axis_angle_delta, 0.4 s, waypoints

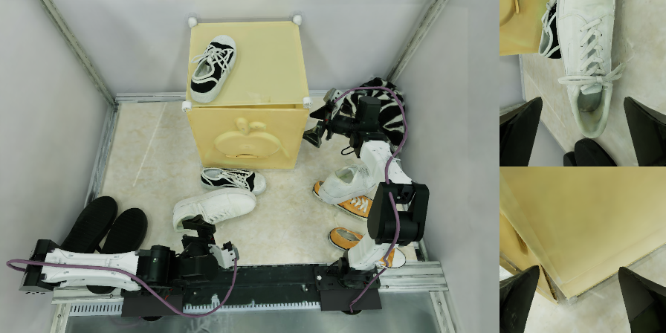R 445 -202 225, 49 84 -22, 86 -51 -2, 86. L 129 134 148, 73 -40 -55, -65 -13 -75, 85. Camera -113 4 996, 47 -1 -88, -3 -100 0

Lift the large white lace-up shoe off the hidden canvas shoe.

right position: 0.0 0.0 0.0
left position: 0.4 2.0 -2.9; rotation: 0.92 -0.38 -0.14 6.8; gripper: 8.6
